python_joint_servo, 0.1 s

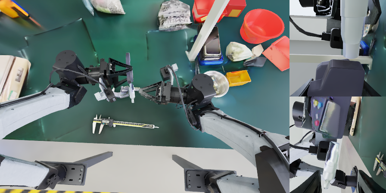R joints 21 100 40 54 -64 76, 306 -31 190, 8 100 -4, 15 -5 -99, 42. L joints -18 107 55 47 64 91, 372 25 207, 13 -99 -4, -8 3 -100, 49. Camera 147 -50 624, 31 3 -95, 4 -100 -2
right.servo_j([0.370, 1.744, 0.694, 0.947, -1.118, 1.323])
right.gripper.move(0.042)
left.servo_j([-0.322, 1.875, 0.958, 0.823, 1.112, 1.580])
left.gripper.move(0.049)

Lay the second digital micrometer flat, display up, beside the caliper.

right.servo_j([0.351, 1.767, 0.662, 1.000, -1.184, 1.442])
right.gripper.move(0.044)
left.servo_j([-0.350, 1.948, 0.987, 0.858, 1.161, 1.608])
left.gripper.move(0.006)
